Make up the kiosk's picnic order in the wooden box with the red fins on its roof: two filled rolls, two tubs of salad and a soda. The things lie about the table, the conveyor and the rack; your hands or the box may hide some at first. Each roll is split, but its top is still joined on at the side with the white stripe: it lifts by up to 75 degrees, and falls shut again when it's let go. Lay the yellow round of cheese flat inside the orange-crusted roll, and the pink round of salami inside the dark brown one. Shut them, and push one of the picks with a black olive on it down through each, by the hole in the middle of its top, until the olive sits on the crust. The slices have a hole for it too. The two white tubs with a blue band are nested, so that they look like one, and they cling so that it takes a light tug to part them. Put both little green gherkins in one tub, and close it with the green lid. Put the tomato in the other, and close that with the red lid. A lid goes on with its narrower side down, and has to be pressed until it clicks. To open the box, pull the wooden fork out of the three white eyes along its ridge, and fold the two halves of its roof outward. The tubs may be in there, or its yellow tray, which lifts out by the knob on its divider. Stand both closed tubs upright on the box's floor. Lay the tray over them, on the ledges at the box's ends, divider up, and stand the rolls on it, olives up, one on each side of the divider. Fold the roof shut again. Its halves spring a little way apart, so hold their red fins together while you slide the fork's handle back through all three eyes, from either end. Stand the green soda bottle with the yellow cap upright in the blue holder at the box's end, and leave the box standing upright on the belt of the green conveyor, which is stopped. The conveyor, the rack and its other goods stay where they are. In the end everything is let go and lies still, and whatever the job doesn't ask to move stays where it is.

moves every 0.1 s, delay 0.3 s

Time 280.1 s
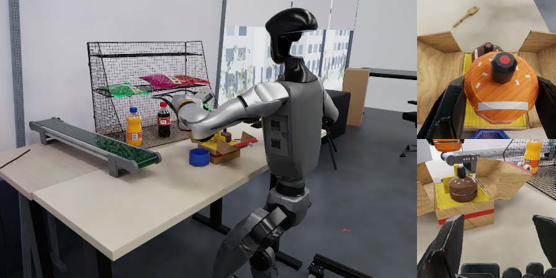C519 R536588558408510462462499592060e609573541 L504580523562550560569501428050e492560452

R503501501 L498505503
L498499502
L499498502
L499498502
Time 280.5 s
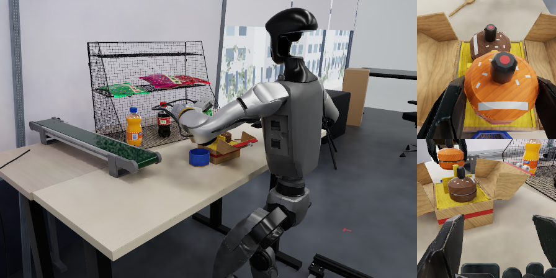C519 R536588558408510463462499593060e609573541 L504587524562551560569499428050e493563454

L499498502
L499498502
L499498502
L500498501
L500498501
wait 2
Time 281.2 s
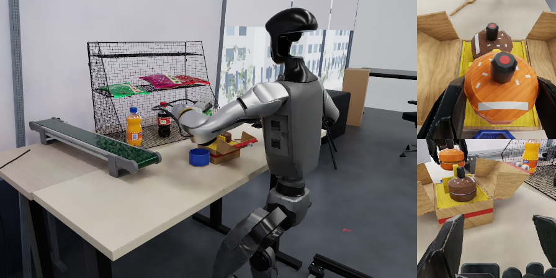C519 R537589558408510463463500593060e609573541 L503587524562551560569501428050e493563454

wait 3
L501504502
L503509505
L502514504
L501518501
L500520499
L500520499
L500517499
